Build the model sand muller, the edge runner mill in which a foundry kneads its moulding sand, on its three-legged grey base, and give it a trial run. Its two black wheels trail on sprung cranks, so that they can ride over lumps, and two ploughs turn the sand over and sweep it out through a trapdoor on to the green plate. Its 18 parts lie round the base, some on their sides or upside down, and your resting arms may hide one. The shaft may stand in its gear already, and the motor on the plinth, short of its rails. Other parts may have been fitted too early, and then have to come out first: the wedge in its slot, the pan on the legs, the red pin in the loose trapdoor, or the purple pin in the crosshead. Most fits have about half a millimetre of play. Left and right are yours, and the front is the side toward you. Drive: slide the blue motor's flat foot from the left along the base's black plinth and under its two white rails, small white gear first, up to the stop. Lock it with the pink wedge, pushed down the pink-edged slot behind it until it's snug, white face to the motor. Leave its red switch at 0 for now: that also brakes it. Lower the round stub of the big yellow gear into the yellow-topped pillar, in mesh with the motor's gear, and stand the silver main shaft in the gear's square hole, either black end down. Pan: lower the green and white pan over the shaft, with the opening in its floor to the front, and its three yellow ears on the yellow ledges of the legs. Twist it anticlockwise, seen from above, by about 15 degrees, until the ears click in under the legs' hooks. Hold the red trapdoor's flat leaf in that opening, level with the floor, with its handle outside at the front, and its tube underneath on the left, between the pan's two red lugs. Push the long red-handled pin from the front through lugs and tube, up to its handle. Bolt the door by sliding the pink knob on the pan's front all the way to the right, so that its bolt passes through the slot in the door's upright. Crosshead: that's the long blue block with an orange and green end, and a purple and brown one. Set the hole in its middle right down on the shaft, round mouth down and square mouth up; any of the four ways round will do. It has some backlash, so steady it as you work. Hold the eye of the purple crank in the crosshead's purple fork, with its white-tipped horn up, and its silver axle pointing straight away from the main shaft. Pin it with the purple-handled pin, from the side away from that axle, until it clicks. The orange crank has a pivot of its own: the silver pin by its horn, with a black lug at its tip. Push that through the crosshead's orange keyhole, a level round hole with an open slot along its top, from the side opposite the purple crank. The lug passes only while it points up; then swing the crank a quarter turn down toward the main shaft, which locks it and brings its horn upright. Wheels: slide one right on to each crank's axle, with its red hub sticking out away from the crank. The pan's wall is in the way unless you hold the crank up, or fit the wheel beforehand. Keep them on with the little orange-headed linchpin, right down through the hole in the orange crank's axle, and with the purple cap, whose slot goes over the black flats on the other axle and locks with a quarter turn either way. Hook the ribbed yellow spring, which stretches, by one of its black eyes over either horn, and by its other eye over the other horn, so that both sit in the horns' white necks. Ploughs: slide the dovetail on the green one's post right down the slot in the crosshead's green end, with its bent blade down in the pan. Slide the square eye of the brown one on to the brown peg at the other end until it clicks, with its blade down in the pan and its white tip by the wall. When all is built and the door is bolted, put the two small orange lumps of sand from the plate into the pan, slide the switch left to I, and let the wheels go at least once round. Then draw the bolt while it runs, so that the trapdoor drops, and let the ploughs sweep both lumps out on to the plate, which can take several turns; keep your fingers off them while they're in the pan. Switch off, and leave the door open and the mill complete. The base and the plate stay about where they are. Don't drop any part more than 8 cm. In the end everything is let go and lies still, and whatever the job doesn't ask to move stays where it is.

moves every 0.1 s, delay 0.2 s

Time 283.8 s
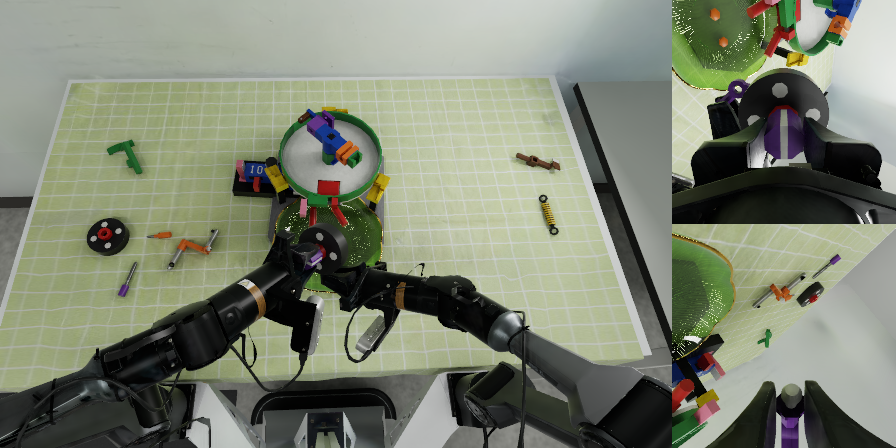C566 R501672301415543530449442437015 L497649302553558562515422560028

L499498501511510512490
L499498501511511512490
L499498501511511512490
L499498502511510512490
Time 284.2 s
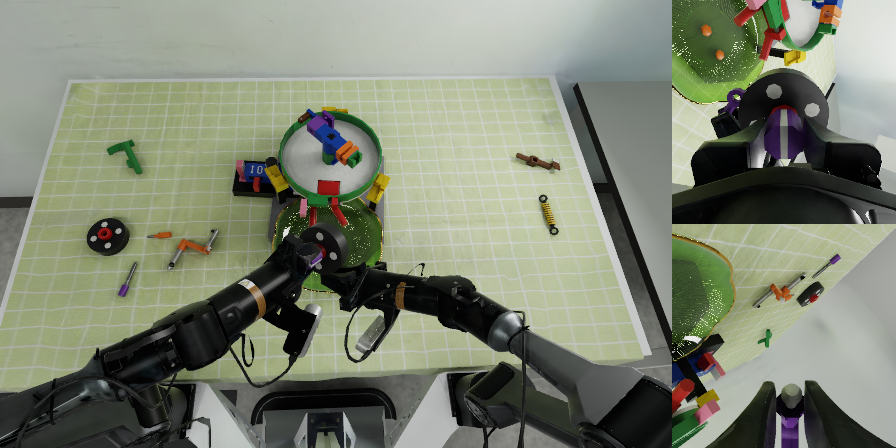C566 R501672301415543530449442437015 L497649302553558562531419549028

L499498501510510511490
L499498501510510511490
L499498501511510512490
L499497501511510512490
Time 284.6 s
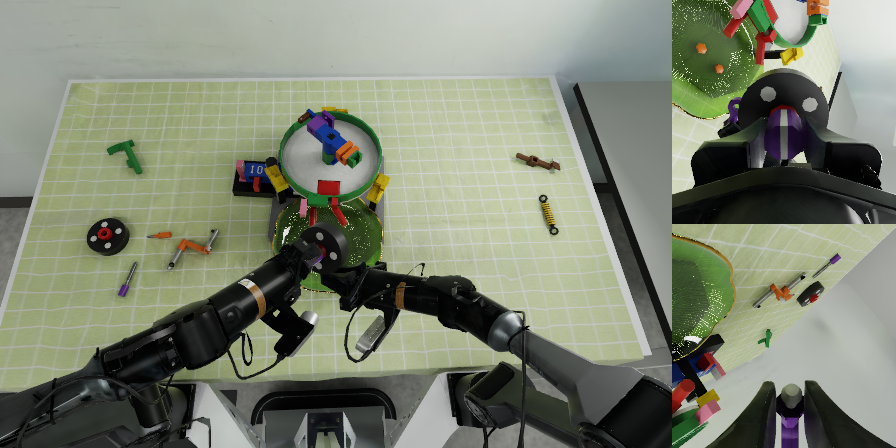C566 R501672301415543530448442437015 L497649302553558562547419536028

L499497501511510512490
L499498501511511512490
L499497501511511512490
L499497501511511512490
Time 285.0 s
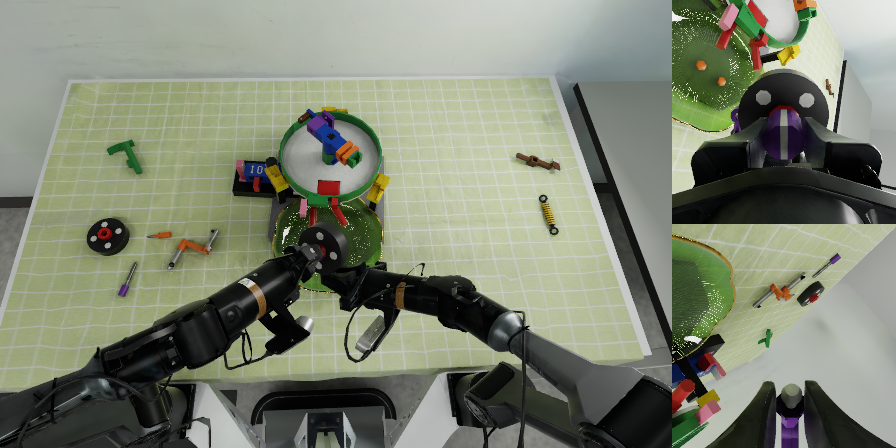C566 R501672301415543530448442437015 L497649302553558562560423522028

L499497501511510512490
L500497501508507508490
L499497501505504504490
L500497501502502502490
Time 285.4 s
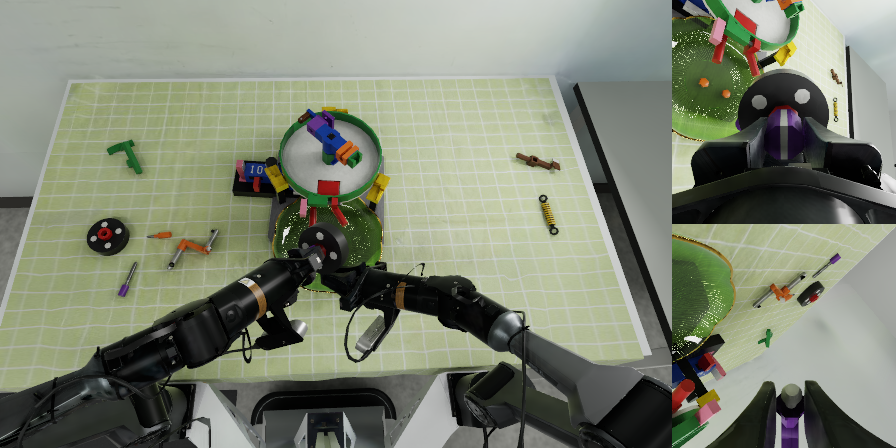C566 R501672301415543530448442437015 L497649302552558562570429507028

L500497501
L499497501
L499497501
L500497501
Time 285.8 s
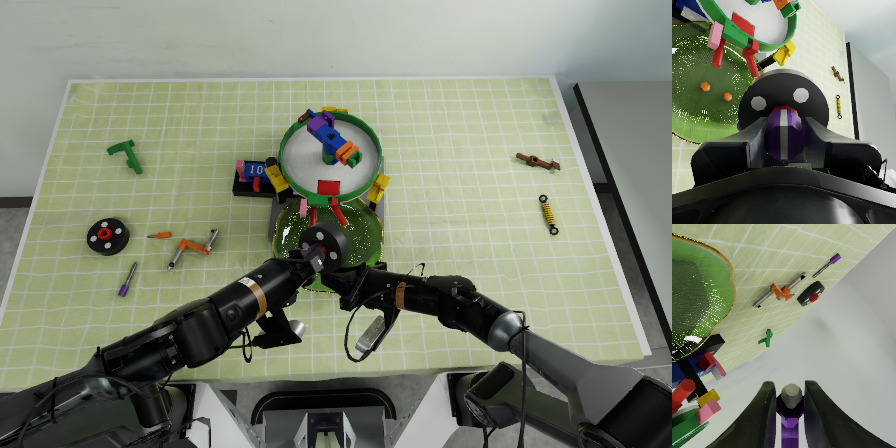C566 R502672301415543530448442437015 L497649303553558562572431503028

L500497501
L499498501
hold
hold
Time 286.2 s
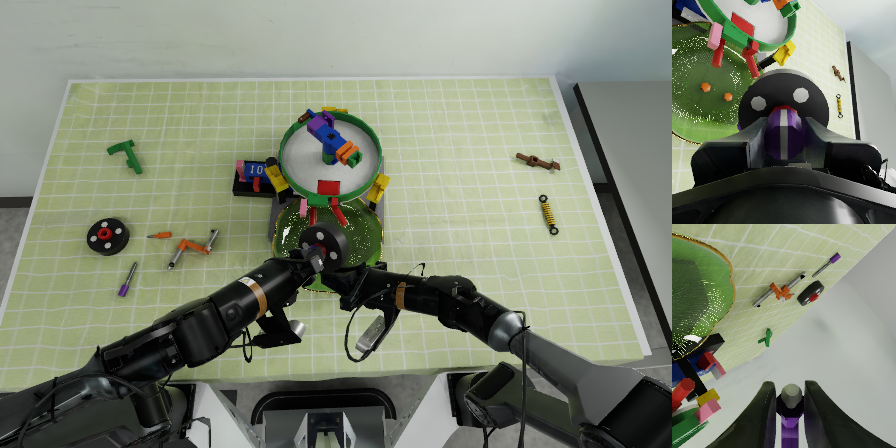C566 R502672301415543530448442437015 L497649303552559562573432503028

hold
L500499500501500500517
L500499500501500500517
L500499500500500500513
L501498499
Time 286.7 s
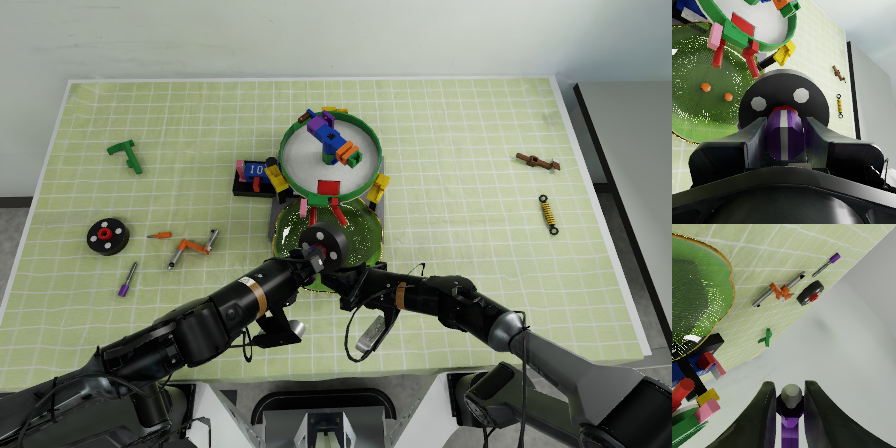C566 R501672301415543530449442437015 L496649303552559562573432503036

R501502501 L502498499
R501502501 L502498499
R501502502 L502498499
R501502502 L502498499
R501502502 L502498499
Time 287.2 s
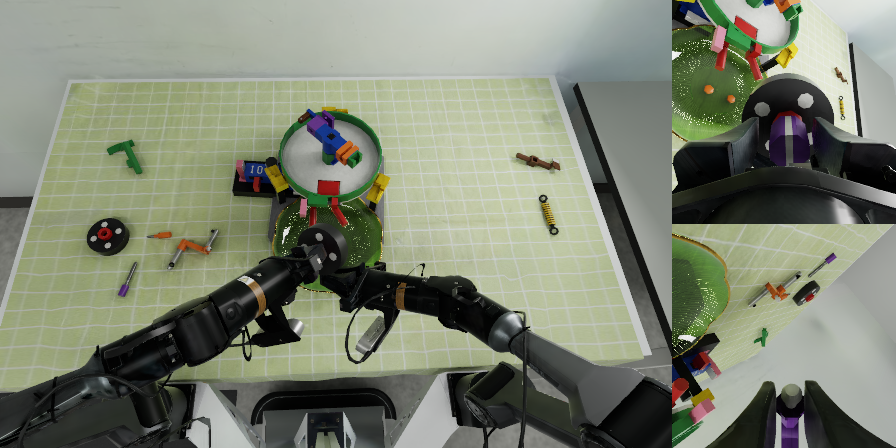C566 R501671300414542529450442436015 L496649303551559562574432503043

R501502501 L501499499
hold
hold
hold
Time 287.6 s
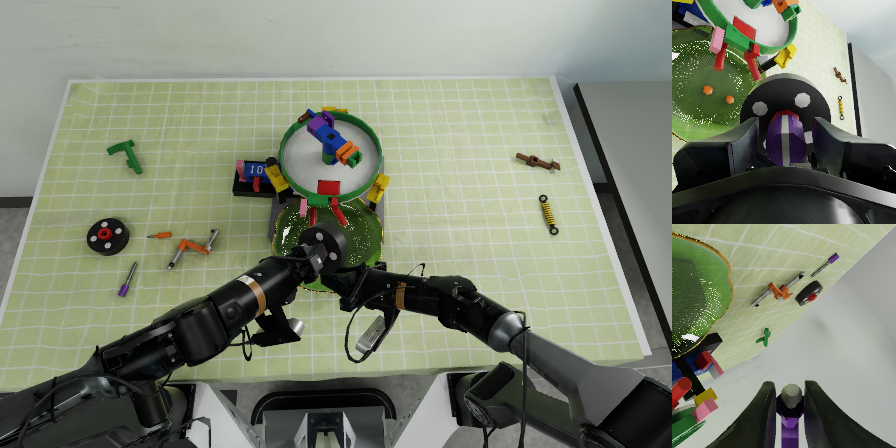C566 R501671301415543530449442436015 L496649303552559562574432503043

L494494493
L488487486501501501500
L479481489500497499500
L473477496499493498500
L469477508497488495500
L466478516496483493500
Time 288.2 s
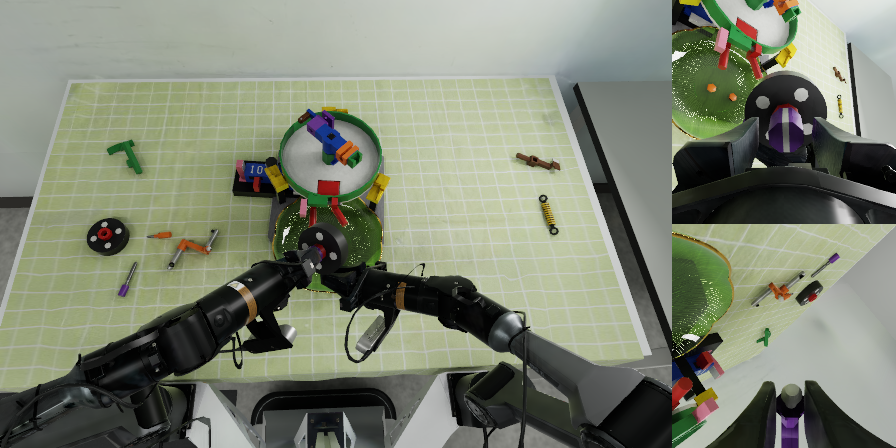C566 R501672301415543530449442436015 L493645300551559563573432504043

L472484514496486493500
L471485515496485492500
L467484516495483491500
L473486512496486493500
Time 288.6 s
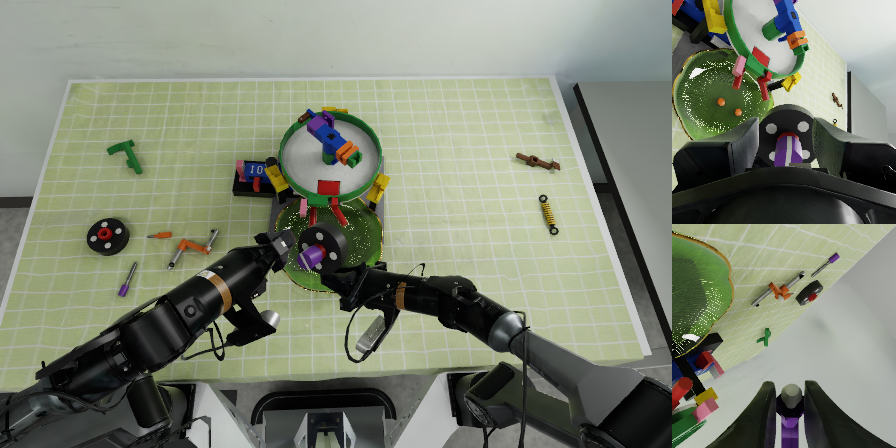C566 R501671301415543530449442436015 L484639305545558568568428516043

L470489512495484492500
L466491514494481492500
L461494517492478491500
L460497516492477490500
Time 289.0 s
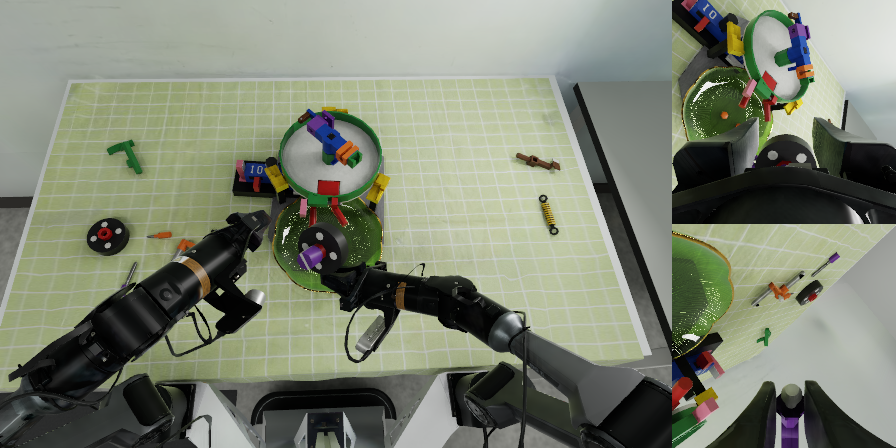C566 R501671301415543530449442437015 L475635310537557573558424530043

L461502515492477490500
L461505515491478491500
L462509514491478491500
L463513514490478491500
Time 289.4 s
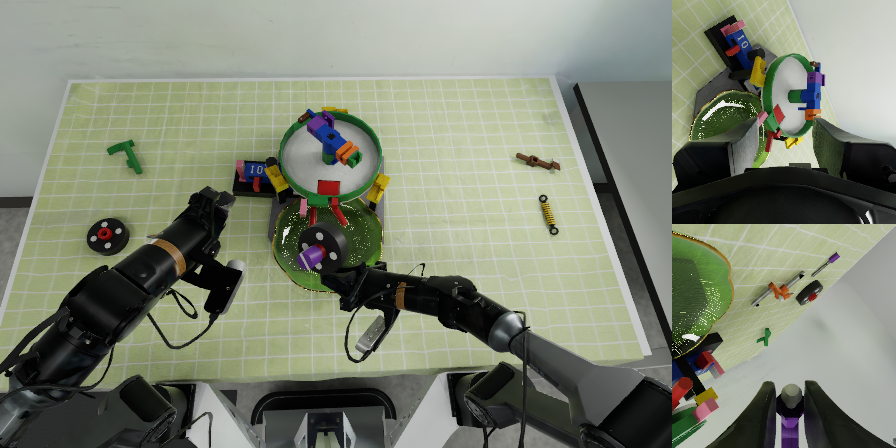C566 R501671301415543530449442437015 L461635316523560576540423549043

L464518514489478491500
L464521513489478491500
L464524512489478491500
L464526511489478491500
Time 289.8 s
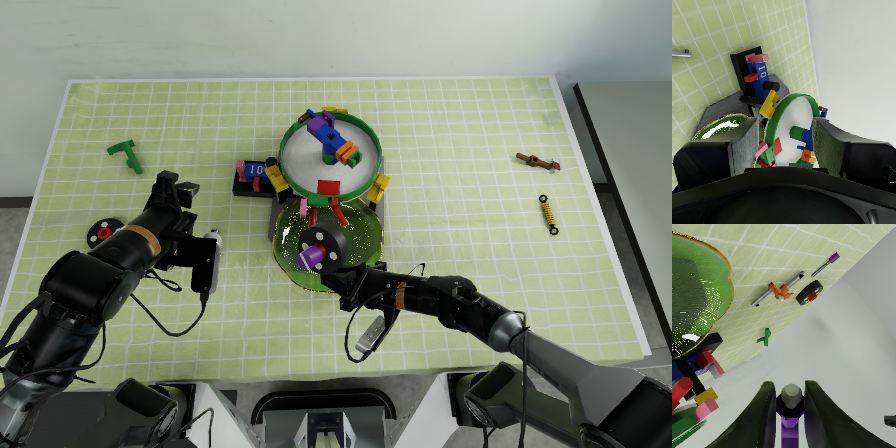C566 R501671301415543530449442437015 L448637320511565575518424563043

L464529508489478490500
L464531506489478490500
L476524503491485493500
L477524502492486493500
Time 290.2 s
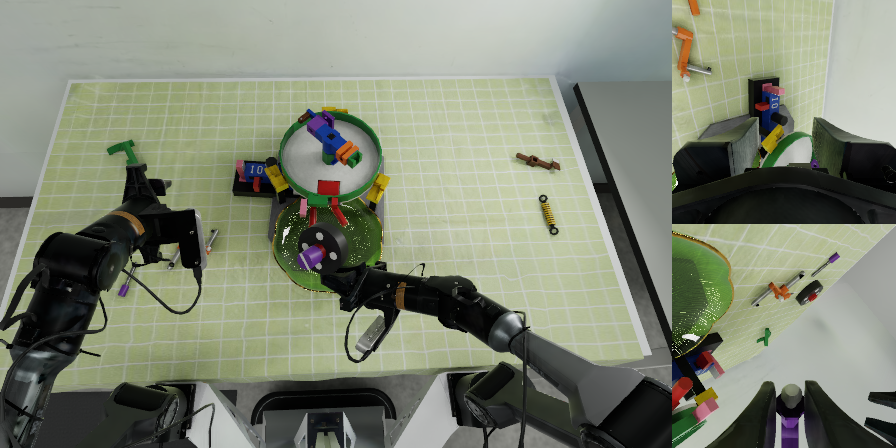C566 R501671301415543530449442437015 L436645324500572570494431572043

L473527502492484491500
L479523501493486493500
L478524501493486492500
L474526500493484491500
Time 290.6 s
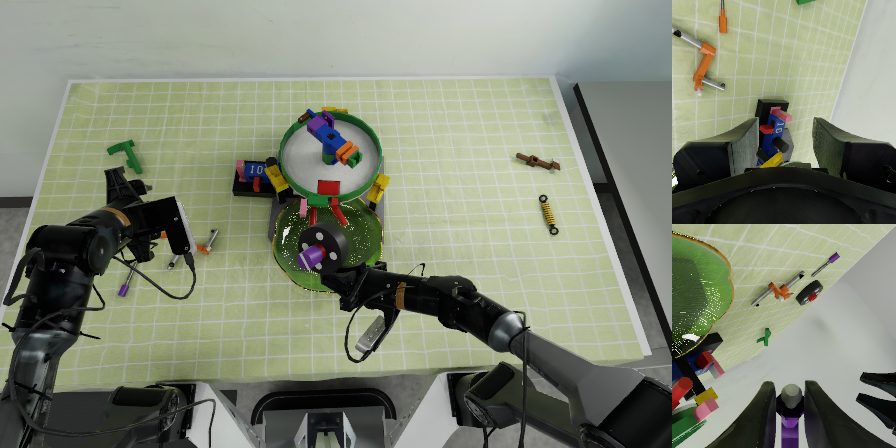C566 R501671301415543530449442437015 L427652325494577563476438575043

L478522500494486493500
L478525498494486492500
L475529498493484491500
L479525497494486492500
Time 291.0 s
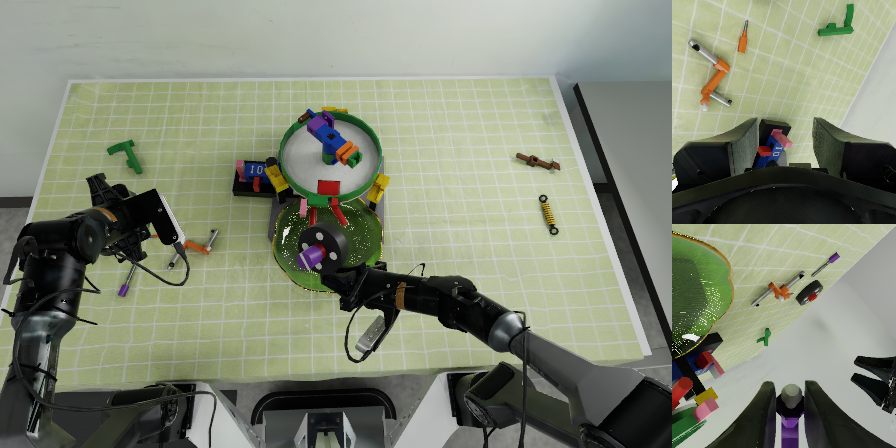C566 R501671301415543530449442437015 L419658325491582557460445573043

L479527496494485492500
L477529494494484491500
L481525494495486492500
L481528492494486492500
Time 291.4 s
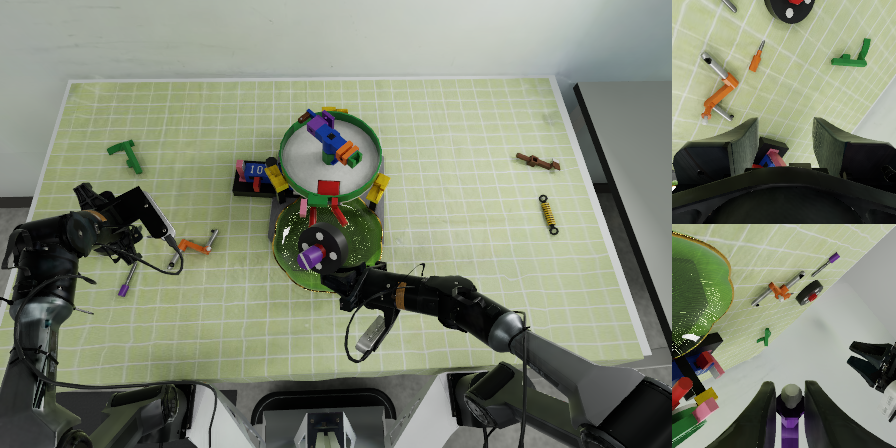C566 R501671301415543530449442437015 L412666324490586550445453569043

L479532490493484491500
L483528491494486492500
L483529489494486492500
L485528489495486492500
